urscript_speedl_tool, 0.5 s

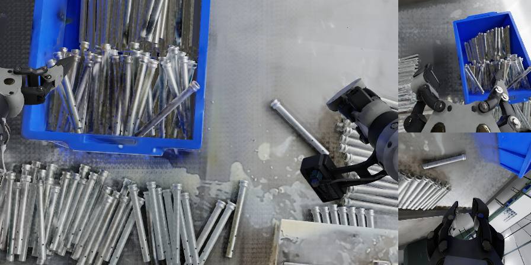R 218 828 176, -23 83 51, -58 -54 61, 31. L -236 748 235, 17 58 80, 98 1 -22, 121. Camera 968, 0 99 16, 100 0 0

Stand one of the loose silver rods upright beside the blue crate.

speedl(in_tool([0.035, -0.017, 0.037, 0.23, 0.19, -0.62]), a=5) # right
rq_move(192) # right
speedl(in_tool([0.000, 0.000, 0.000, 0.00, 0.00, 0.00]), a=5) # left
rq_move(0) # left
